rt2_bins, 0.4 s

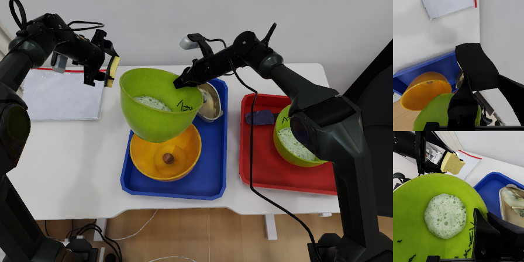R 462 59 255, 5 77 -63, 66 -50 -56, 7. L 503 253 279, 36 -28 -89, 87 -23 43, 55. Camera 7 17 849, 45 -1 -89, -1 -100 0

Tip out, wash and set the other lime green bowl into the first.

0 138 109 104 119 195 62 255 128 128 128 128 128 128 209
